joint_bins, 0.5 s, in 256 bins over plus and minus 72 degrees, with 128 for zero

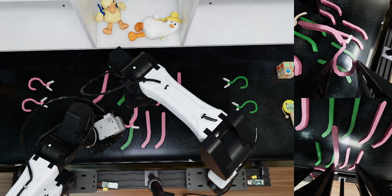R joints 44 108 90 -73 -2 33, 248 -5 124, -6 1 -100, 17 -98 -2, 40. L joints -27 50 25 -32 28 30, 158 78 94, 20 -63 -75, -92 -38 8, 46. Camera 67 -9 891, 24 -2 -97, -2 -100 1

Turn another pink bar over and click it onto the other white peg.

133 111 96 142 129 135 111 157 140 155 92 139 128 0
